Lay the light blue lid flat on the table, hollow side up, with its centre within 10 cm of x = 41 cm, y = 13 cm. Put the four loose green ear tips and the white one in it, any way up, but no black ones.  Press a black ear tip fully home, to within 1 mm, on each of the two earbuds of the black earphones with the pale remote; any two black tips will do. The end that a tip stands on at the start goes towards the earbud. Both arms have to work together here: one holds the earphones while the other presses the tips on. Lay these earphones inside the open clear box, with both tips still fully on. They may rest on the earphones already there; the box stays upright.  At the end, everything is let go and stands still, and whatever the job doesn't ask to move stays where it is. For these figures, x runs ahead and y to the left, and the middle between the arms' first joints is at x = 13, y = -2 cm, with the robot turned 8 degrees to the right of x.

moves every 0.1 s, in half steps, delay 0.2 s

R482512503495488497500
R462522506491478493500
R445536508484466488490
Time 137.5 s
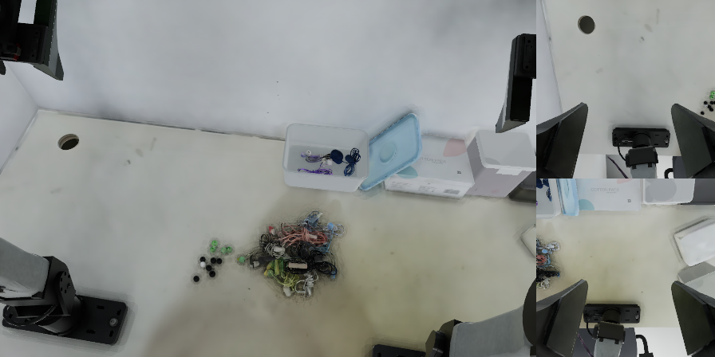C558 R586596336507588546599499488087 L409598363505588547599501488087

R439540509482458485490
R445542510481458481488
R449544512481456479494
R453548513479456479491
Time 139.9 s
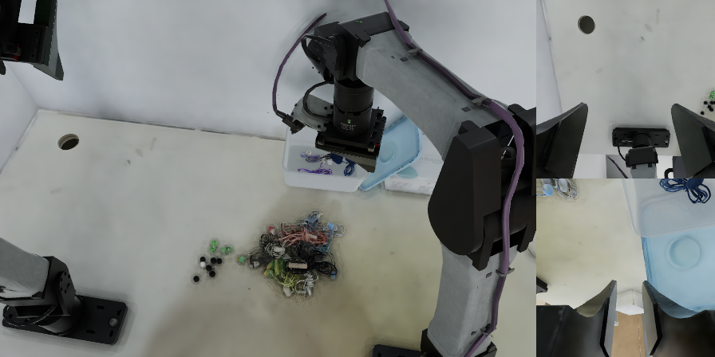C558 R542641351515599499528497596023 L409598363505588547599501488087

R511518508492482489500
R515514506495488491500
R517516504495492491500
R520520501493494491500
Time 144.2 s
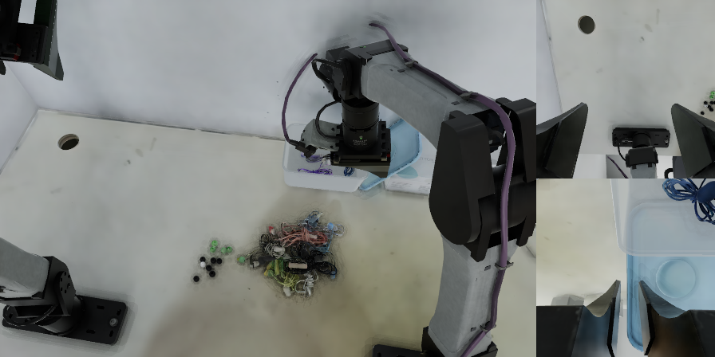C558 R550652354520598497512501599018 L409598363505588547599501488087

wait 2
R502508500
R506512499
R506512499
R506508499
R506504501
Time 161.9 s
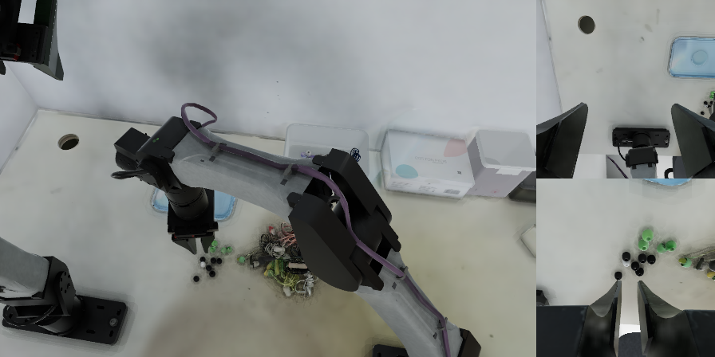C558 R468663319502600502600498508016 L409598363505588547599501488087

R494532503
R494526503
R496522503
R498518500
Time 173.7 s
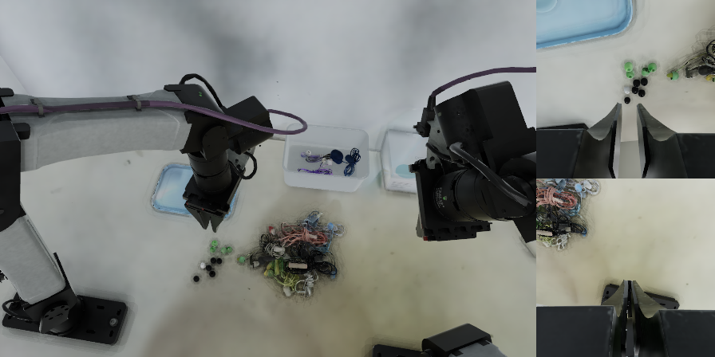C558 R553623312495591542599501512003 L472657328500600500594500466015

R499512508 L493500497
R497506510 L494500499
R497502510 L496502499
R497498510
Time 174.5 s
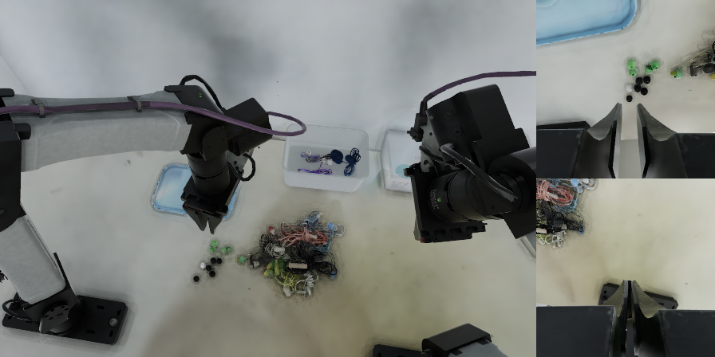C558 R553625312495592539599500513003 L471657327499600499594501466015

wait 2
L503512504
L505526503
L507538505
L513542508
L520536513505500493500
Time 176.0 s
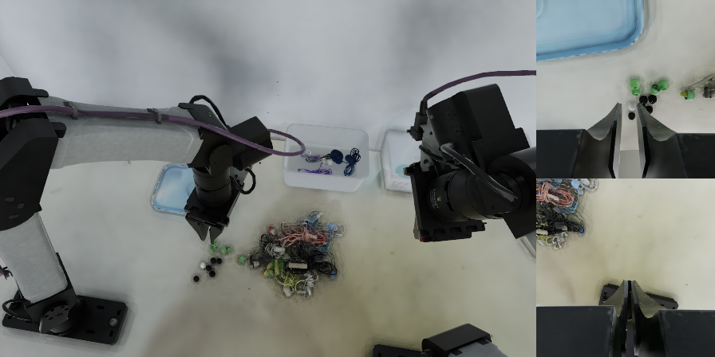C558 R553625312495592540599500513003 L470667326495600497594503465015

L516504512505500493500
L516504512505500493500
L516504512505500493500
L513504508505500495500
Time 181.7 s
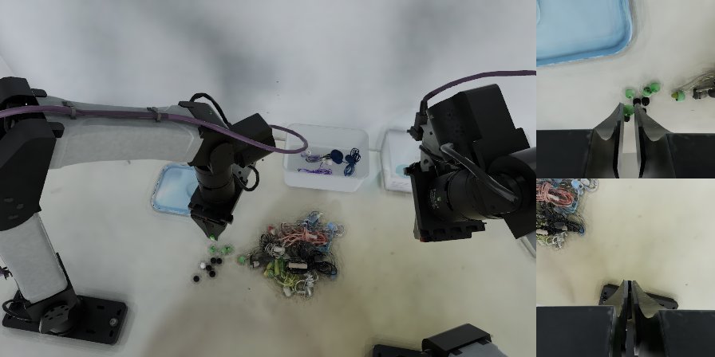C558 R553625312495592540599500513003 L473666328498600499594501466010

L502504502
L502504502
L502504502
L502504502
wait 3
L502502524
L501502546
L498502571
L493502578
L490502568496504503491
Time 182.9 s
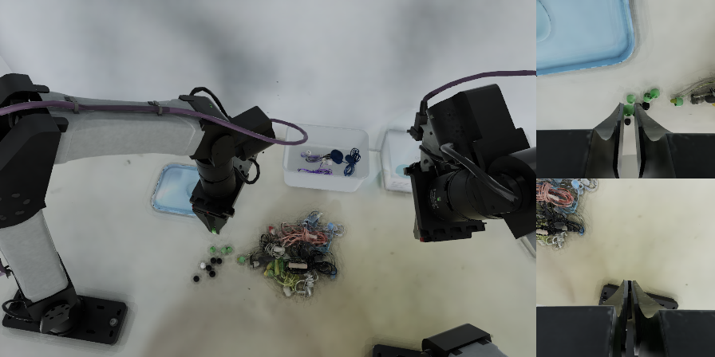C558 R553625312495592540599500513003 L474665334500600500594500467010

L488502540497506505491
L486506526495506505491
L487508520493506505491
L488510516495504505491
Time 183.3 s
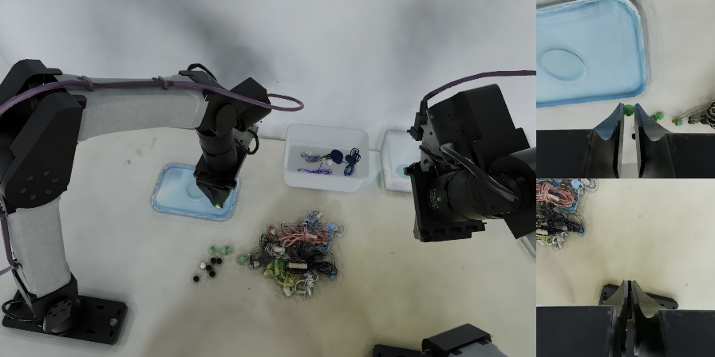C558 R553625312495592540599500513003 L474665345501600501594499467010

L489514510495502505491
L490516503495502505491
L494522501495502505491
L494526501
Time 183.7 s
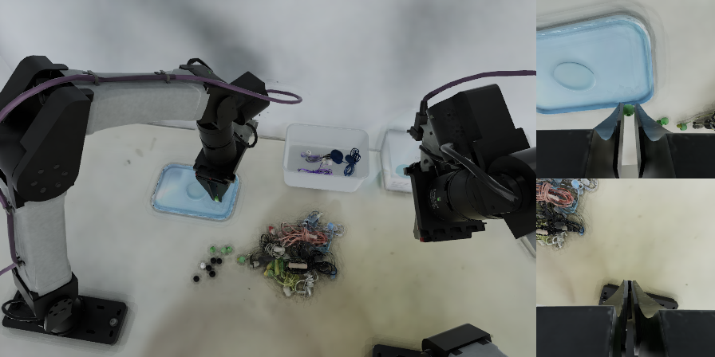C558 R553625312495592540599500513003 L473666348500600501594500466010

L496526501
L498526500
L498528502
L498524502
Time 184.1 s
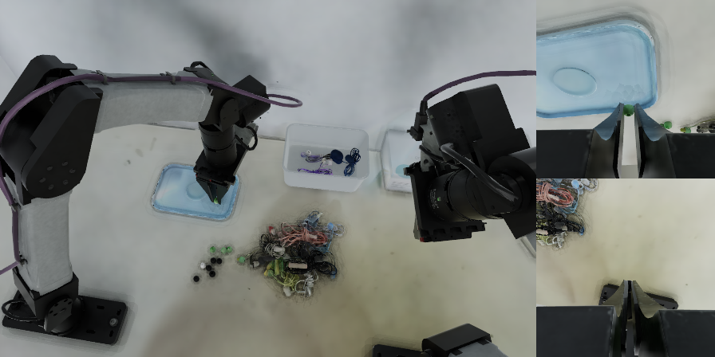C558 R553625312495592540599500513003 L472668348499600499594501466010

L496524501
L496524499
L493524497
L493524495
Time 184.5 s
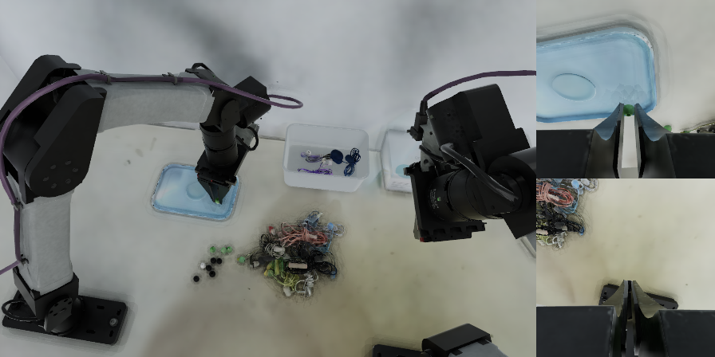C558 R553625312495592540599500513003 L473669349499600500594500465010

L493522495496500501514
L491522493496500503507
L491522493496500503505
L493520491
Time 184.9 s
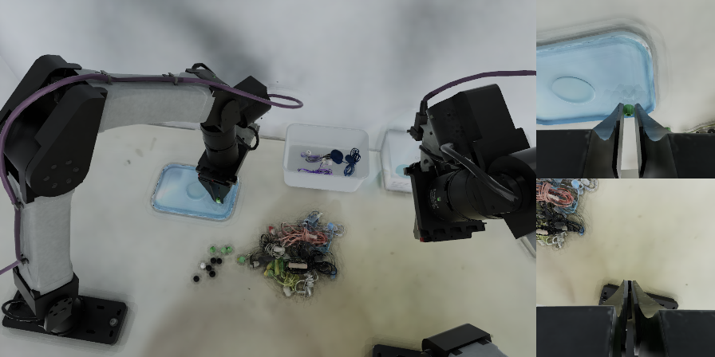C558 R553625312495592540599500513003 L473670349500600500594500465020

L497512494
L500504498
hold
hold
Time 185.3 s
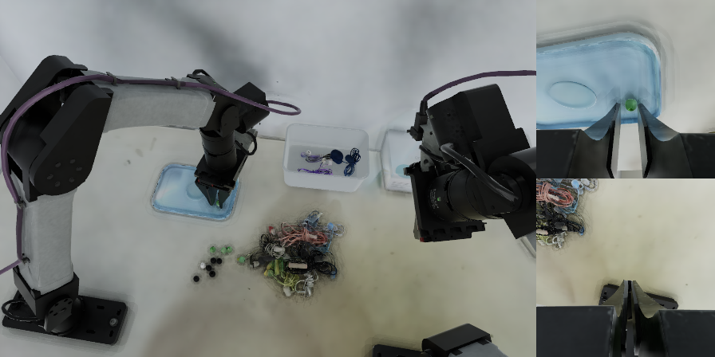C558 R553625312495592540599500513003 L472672348498600499594501465017

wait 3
L500478498
L500456498
L499448496
L501438494
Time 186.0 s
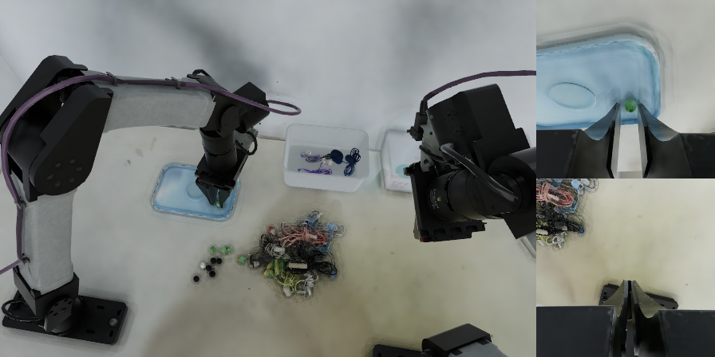C558 R553625312495592540599500513003 L472672348498600499594501465017

L504440487
L503440479
L505442453
L503448427
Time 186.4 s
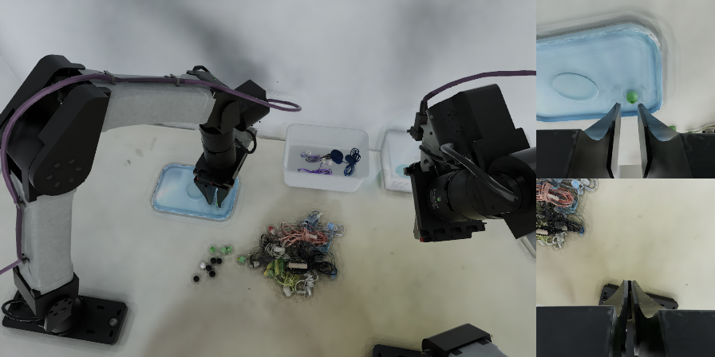C558 R553625312495592540599500513003 L471670348497600497594502465017

L502458417
L502466415
L503470425502494498500
L502472429501494496500
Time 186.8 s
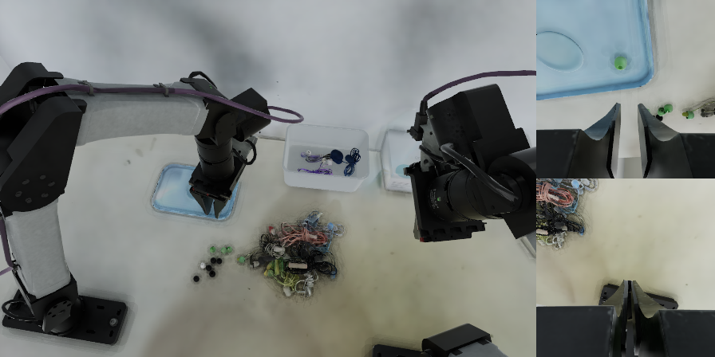C558 R553625312495592540599500513003 L471666337497600498593502463017

L506472447503494495500
L507476465503492493500
L508482473503492493500
L507490477503494493500
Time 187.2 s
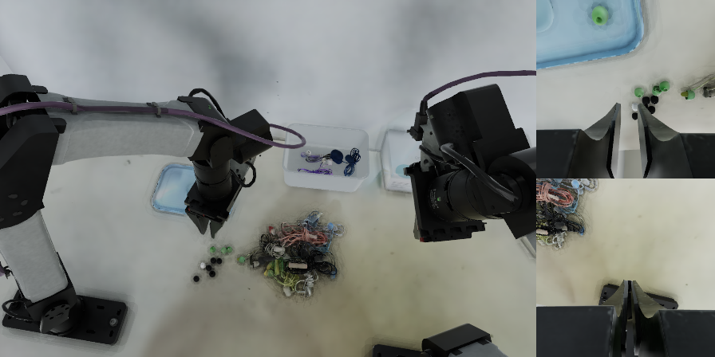C558 R553625312495592540599500513003 L471665328496600497593503463017

L511492480505496493500
L515494490505496491500
L516496496505496491500
L514498498505496491500
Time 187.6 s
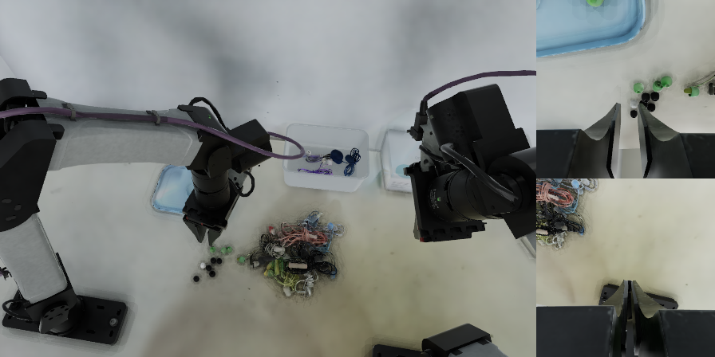C558 R553625312495592540599500513003 L470667325495600496593504464017

L514500498505496491500
L512504496505498493500
L514502498505498493500
L514498498503498493500
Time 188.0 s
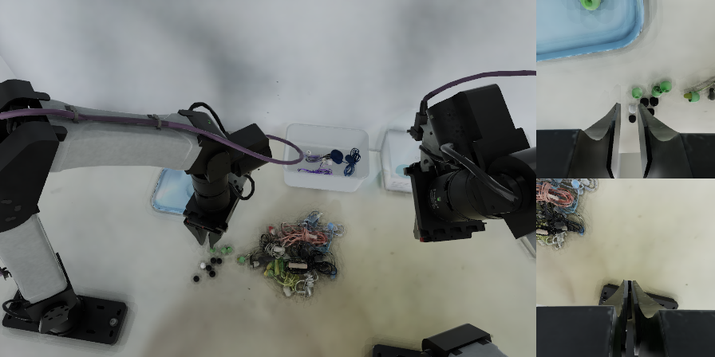C558 R553625312495592540599500513003 L470669325496600497594503465017

L512494498503498493500
L510494497503498495500
L509492495
L510490497
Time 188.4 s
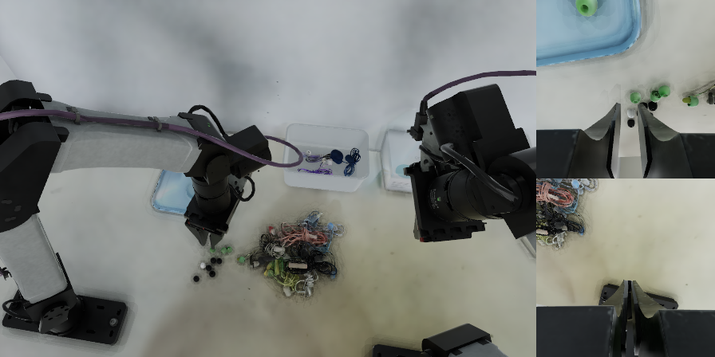C558 R553625312495592540599500513003 L470670325497600498593502465017

L510490497
L508490499
L508490499
L506490501
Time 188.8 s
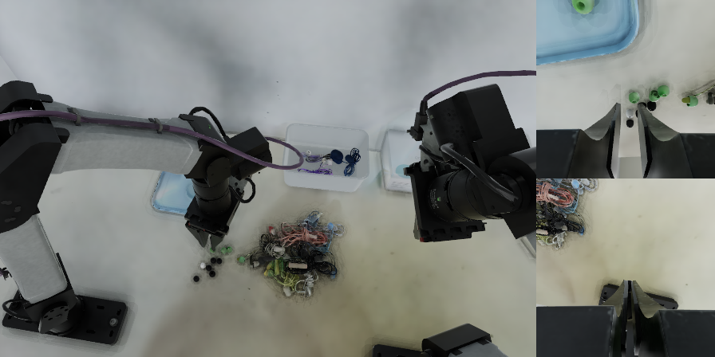C558 R553625312495592540599500513003 L471670324497600498594502465017

L504492501
L503494504
L502496502
hold
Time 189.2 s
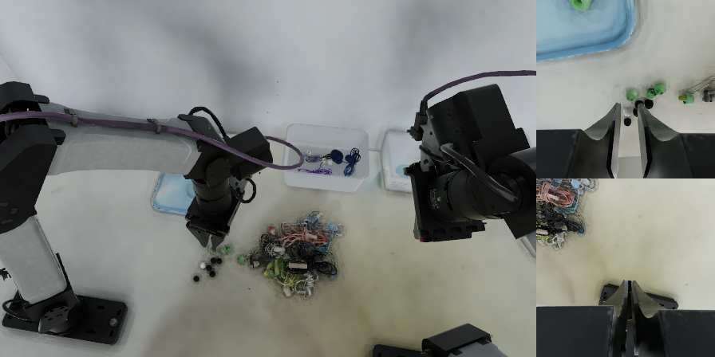C558 R553625312495592540599500513003 L471669324498600499594501465017

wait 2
L500508500
L501514496
L501516496
L497518494
L495520497
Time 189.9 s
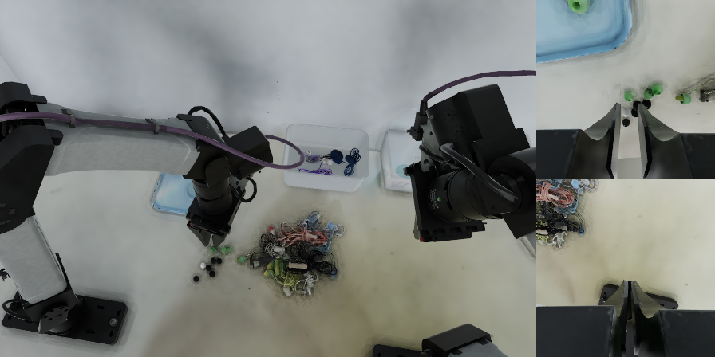C558 R553625312495592540599500513003 L472669324500600500594500465017

L495522497
L495522497
L495524497
L493524497
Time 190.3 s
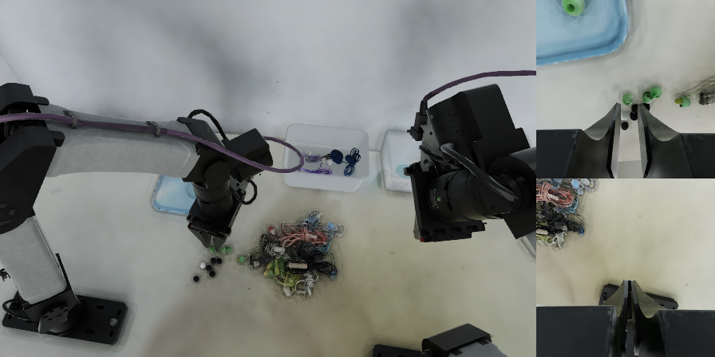C558 R553625312495592540599500513003 L472670324501600500594500465017

L493526495497500505500
L491528495495500505500
L491528495495500505500
L491526495495500507500
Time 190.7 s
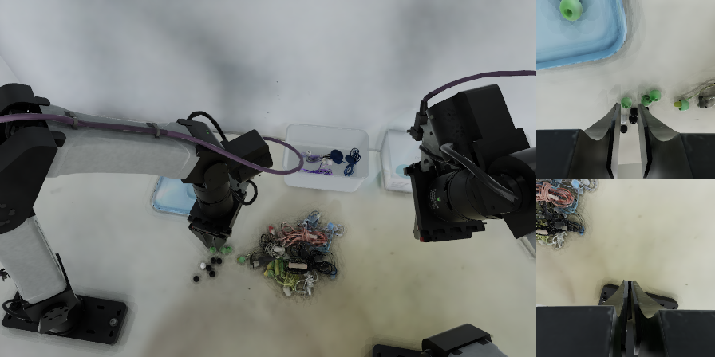C558 R553625312495592540599500513003 L473671325502600501594499465017

L491524493495500507500
L489524494495500507500
L489524494495500507500
L489524494493500507500
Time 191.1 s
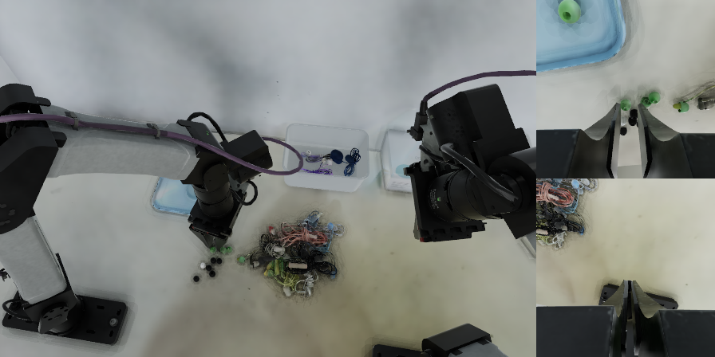C558 R553625312495592540599500513003 L473671325502600502594498465017

L491520493495500507500
L493512495
L495508495
L495508497
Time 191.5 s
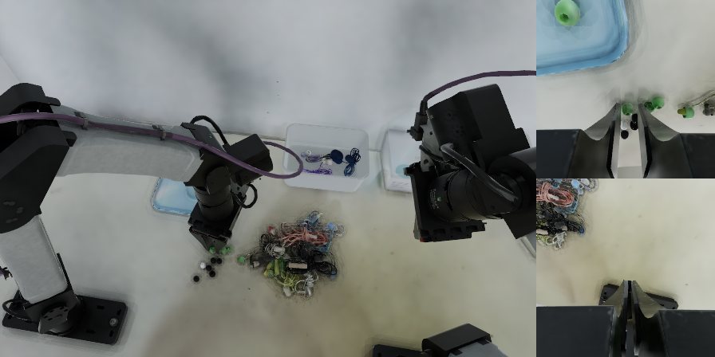C558 R553625312495592540599500513003 L472673324500600500594500465017

L495508497
L495508497
L495508497
L495508497
L495508497
L495508497
L495508497
L495508497
L495504497
L495502497
L495502497498500502483
L495502495498500502483
L493502497499500504491
L493500497499500504491
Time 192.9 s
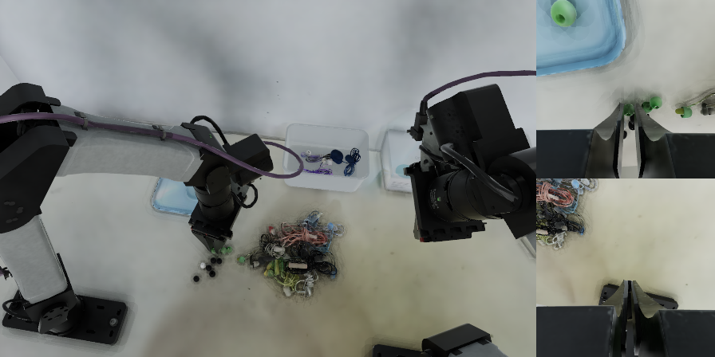C558 R553625312495592540599500513003 L473673324501600500594499466010

L492502497499500504491
L492488497
L492474497
L493458497
L493442497
L503444504
L509450507
L507458507505500495491
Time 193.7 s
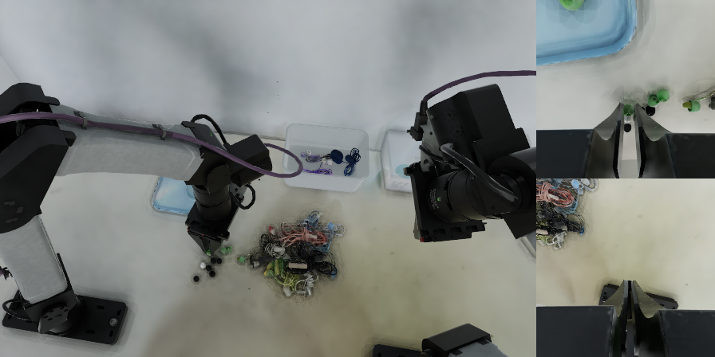C558 R553625312495592540599500513003 L471672323497600497594502466010

L509460507505500495491
L512462510505500493491
L512462510507500493491
L512466510507500491491
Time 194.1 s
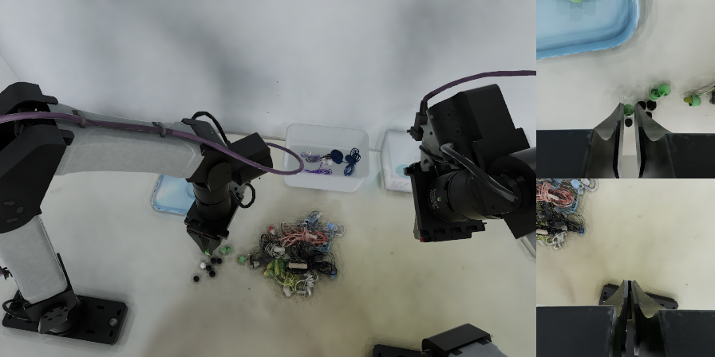C558 R553625312495592540599500513003 L470670323495600496594503466010

L507474507505500493491
L503486506
L502496502
hold
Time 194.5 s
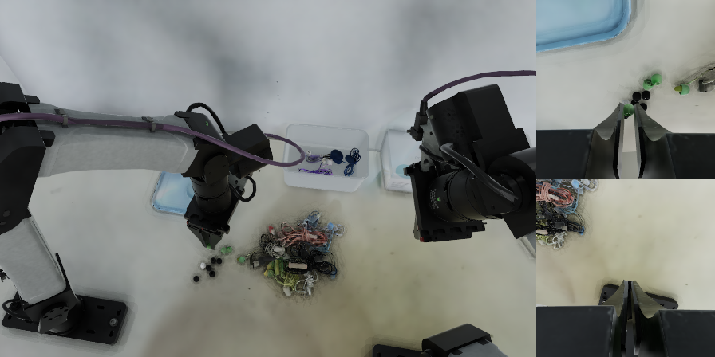C558 R553625312495592540599500513003 L472666324499600498594500466010

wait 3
L497502521
L492502540
L487502565
L477506580
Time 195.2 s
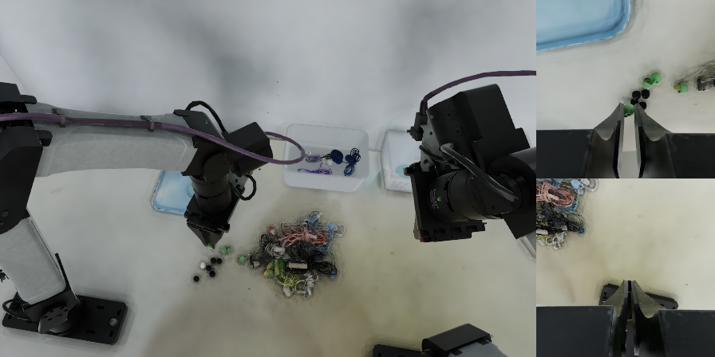C558 R553625312495592540599500513003 L472665325500600499594500466010

L476512570497506505491
L473516565495508507491
L474516558495508507491
L478516558495508507491
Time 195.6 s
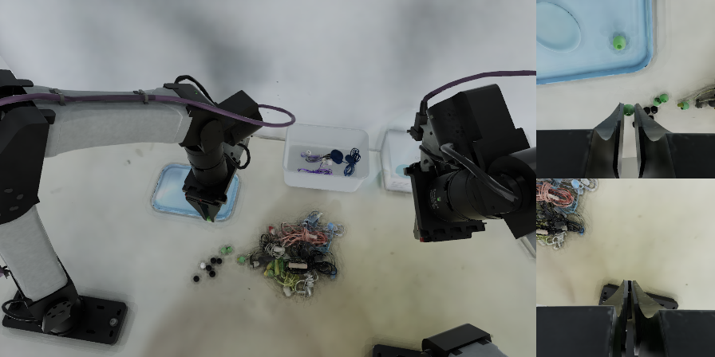C558 R553625312495592540599500513003 L470664338502600501595499468010

L481518539495508507491
L483522525493508505491
L484524516493506505491
L486530516493504505491
